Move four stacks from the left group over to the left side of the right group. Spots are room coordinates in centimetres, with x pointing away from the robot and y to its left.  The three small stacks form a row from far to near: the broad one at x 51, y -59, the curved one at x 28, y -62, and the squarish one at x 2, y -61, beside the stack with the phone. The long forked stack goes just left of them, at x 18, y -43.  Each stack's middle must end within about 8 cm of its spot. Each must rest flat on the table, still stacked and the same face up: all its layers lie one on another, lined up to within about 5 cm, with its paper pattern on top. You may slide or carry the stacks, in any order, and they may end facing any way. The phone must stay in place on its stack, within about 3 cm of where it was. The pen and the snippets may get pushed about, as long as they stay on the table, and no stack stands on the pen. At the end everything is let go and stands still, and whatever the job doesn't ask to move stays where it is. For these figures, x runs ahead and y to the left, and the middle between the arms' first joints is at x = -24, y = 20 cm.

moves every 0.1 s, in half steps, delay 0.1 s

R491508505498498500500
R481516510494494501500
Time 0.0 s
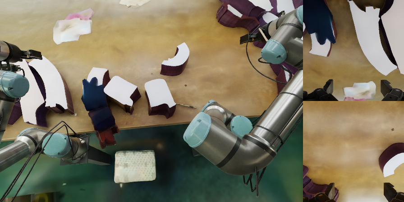C566 R620662397497587549400501491088 L357662374495587549401500490087

R460534524488488501500
R438550537484482501500
R411572552476476498500
R390590566472470495500
R371606577466464493494
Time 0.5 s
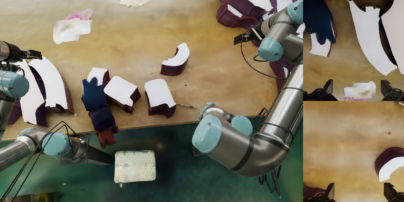C566 R612669401493591541402500482088 L357662374495587549401500490087

R360616584465460489494
R352622587463458487491
R347624589463456485490
R345626590463456483494
R345626590463456483495
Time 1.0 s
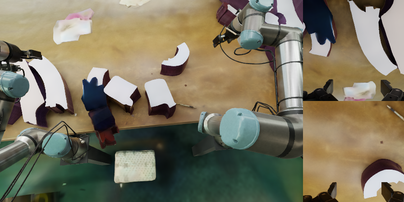C566 R591686414492597522408500462079 L357662374495587549401500490087

R345626590464456481495
R347626591464456479500
R347628589466456477500
R347628589466456477500
R347628589468456475500
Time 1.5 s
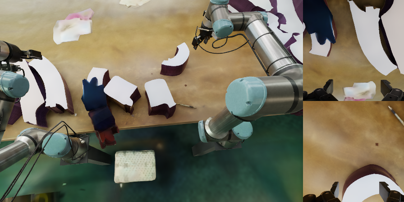C566 R569705428499600502419501442074 L357662374495587549401500490087

R347628591468456473500
R349626589470458471494
R351624589472458471494
R366614580476462474492
R379604571478464474490
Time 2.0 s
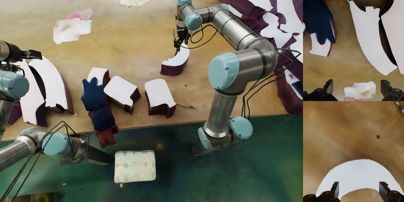C566 R549721440513599489432501427072 L357662374495587549401500490087

R405582556484472480500
R426564543487478483500
R451542528491486489500
R470526517495492493500
R483514509496494496500
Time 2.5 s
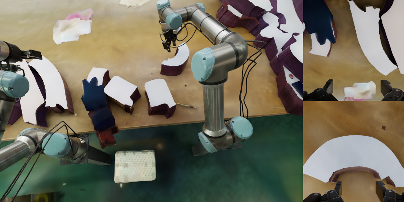C566 R535733448525595483443501418064 L357662374495587549401500490087

R491508505
R496504502
hold
hold
hold
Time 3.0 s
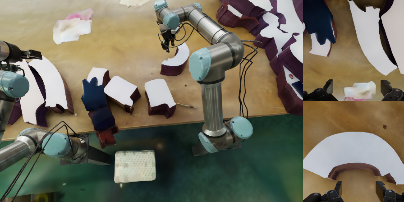C566 R534734449526595483444500417064 L357662374495587549401500490087

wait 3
R502514500
R506528499
R510558499498500496500
R514586497497500494500
R514610499493500491500
R512626499493502489500
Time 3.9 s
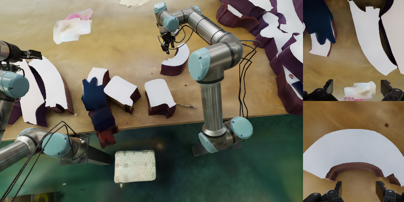C566 R535742449528594482445501417064 L357662374495587549401500490087

R510628499493502489500
R506624499493502489500
R507604495495500491500
R511586493495500493500
R519560486497500494500
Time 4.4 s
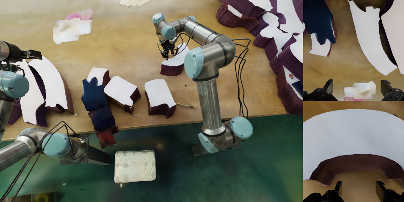C566 R536759449533592479444500417064 L357662374495587549401500490087

R530542479
R537526473
R543514470498498498500
R543504466500492500500
R544500460500486500500
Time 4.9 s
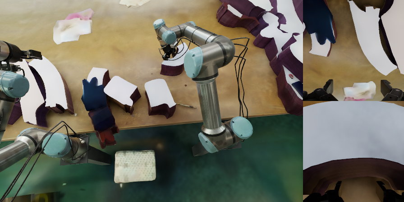C566 R540764445535591478445500416064 L357662374495587549401500490087

R546498454500482500500
R551498448500478500500
R557498443500474500500
R564498439500472500500
R576498437500468500500
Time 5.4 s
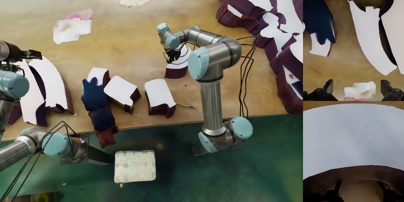C566 R548765438537591481455500411064 L357662374495587549401500490087

R584498433500466500500
R601498431500462500500
R613498428500460500500
R625498431500458500500
R633498434500456500500
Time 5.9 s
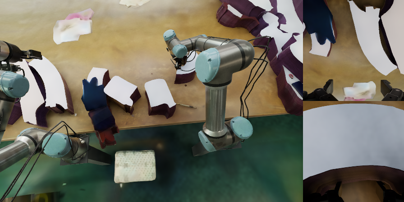C566 R562764428539591489472500404064 L357662374495587549401500490087

R640498440500456500500
R645498447500456500500
R651498455500456500500
R654498462500458500500
R659498470502460500500
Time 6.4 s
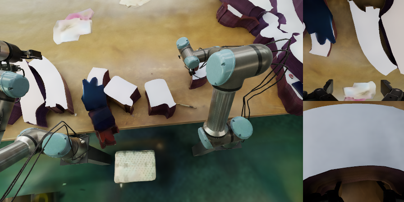C566 R581764421541591497493500400064 L357662374495587549401500490087

R661498476502460500500
R664498487502464500500
R667498493500466498500
R668498503500468498500
R670498509500472498500
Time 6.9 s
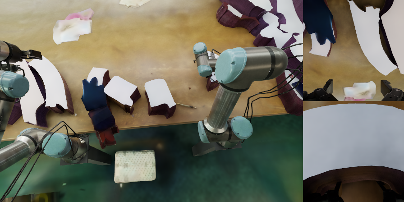C566 R605764418540591506513500401064 L357662374495587549401500490087

R671498517500476500500
R673498522500478500500
R674498530500484500500
R676498534500488500500
R675500540500494500500
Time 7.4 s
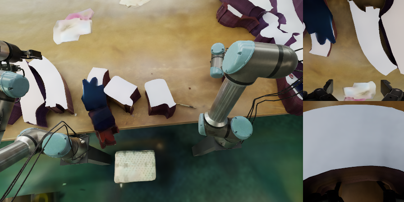C566 R630764421539591510526500403064 L357662374495587549401500490087

R677500544500500500500
R674500548502506500500
R674500550502510500500
R672500550502516500500
R670498550500520500500
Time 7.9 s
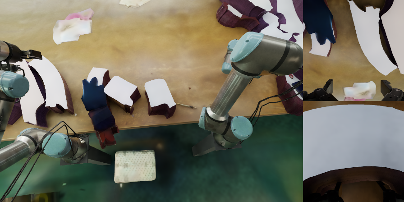C566 R658764429539591510525500403064 L357662374495587549401500490087

R662498547500522500500
R653500542500524500500
R627500534500522500500
R604500527500518500500
R571500516500514500500
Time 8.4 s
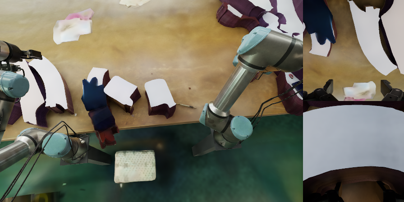C566 R679764435540591506515500401064 L357662374495587549401500490087

R543500510500508500500
R526500504
R514498501
R508498501
R504498500
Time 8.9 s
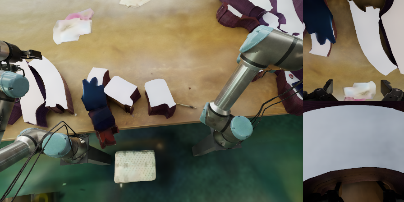C566 R685764436540591505511500401064 L357662374495587549401500490087

hold
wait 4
R486496499
R472494497
R450468496
R430444494
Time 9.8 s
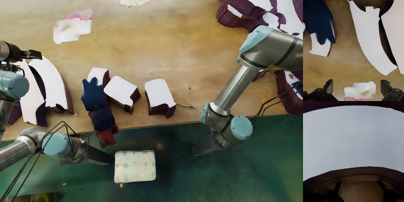C566 R685764436540591504510500401064 L357662374495587549401500490087

R424400491
R424362491
R421326487
R415302484
R387322460500504504500
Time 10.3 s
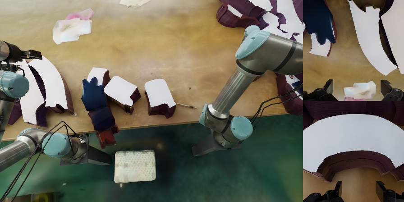C566 R675748435540591504510500401064 L357662374495587549401500490087

R361350433499508508500
R336400405499510514500
R318442385499514516500
R307474370498514520500
R301492364500514520500
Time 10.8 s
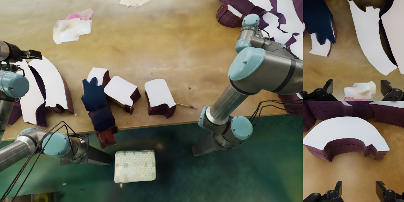C566 R651728423535593502505500400064 L357662374495587549401500490087

R302500360500516520500
R300504359500516520500
R300506359500516520500
R300508357500516522500
R300508357500516522495
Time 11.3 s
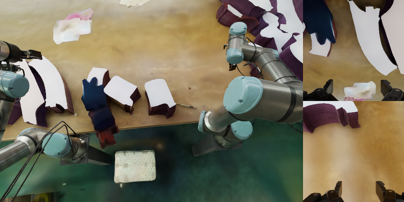C566 R621727403526597500497501400064 L357662374495587549401500490087

R300508357500514522495
R300508357500514520493
R300508357502514520490
R302508358502516520500
R302510356502516520500
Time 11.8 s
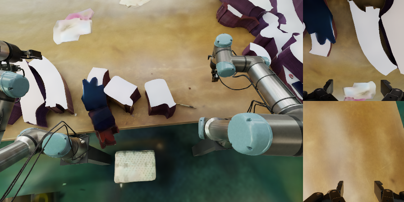C566 R591728382515599499489501401058 L357662374495587549401500490087

R306518358502516520500
R310526360502514520500
R329532374502514518500
R347538388503512516500
R380534411501510514500
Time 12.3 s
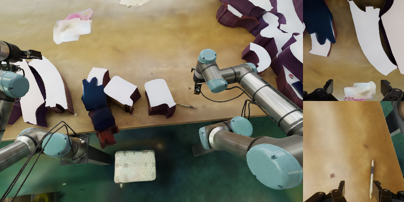C566 R566731365506600500482501402054 L357662374495587549401500490087

R408530429501506510500
R440522452499504506500
R463514471
R480510482
R489506491
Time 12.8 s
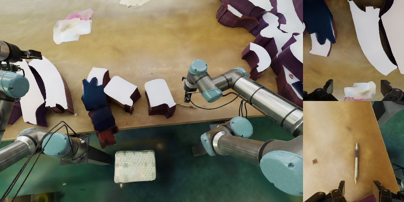C566 R552735355501600501478501402054 L357662374495587549401500490087

R495504493
R496502496
hold
hold
hold
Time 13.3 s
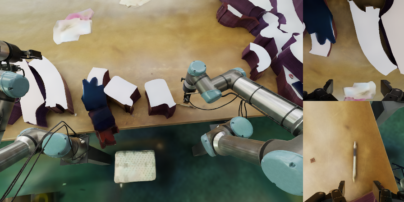C566 R551735354501600500478500402054 L357662374495587549401500490087

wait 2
R510508499500500500494
R520514496500500500494
R537534491500500500481
R553554487500500500481
R551584487500500500483
R543608488500500500484
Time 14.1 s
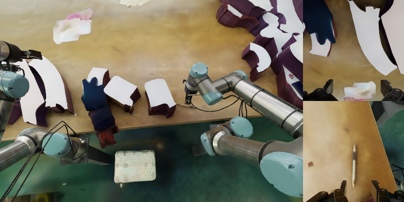C566 R556740353501600500478500402037 L357662374495587549401500490087

R531624491502500500495
R519634494
R510620497
R506604499
R504582498
